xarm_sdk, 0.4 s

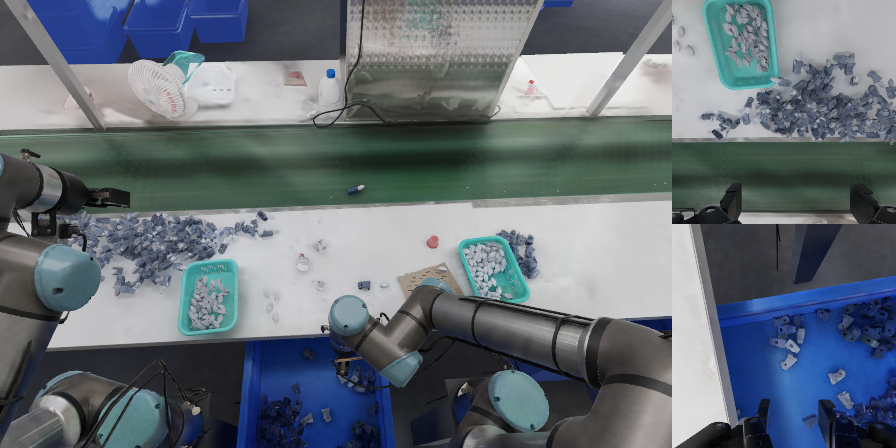R 147 -45 55, 0 0 -100, -98 19 0, 43. L 381 440 428, 48 -1 -88, 2 100 -1, 87. Camera -93 -2 1047, 54 -4 -84, -5 -100 1
right.set_servo_cartesian([146.6, -44.6, 54.9, 179.8, 0.0, -100.9])
right.set_gripper_position(419)
left.set_servo_cartesian([381.0, 439.6, 428.1, -179.5, 28.6, 179.4])
left.set_gripper_position(848)

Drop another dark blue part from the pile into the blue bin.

right.set_servo_cartesian([268.1, -86.7, 66.7, 179.9, 0.1, -121.0])
right.set_gripper_position(414)
left.set_gripper_position(850)
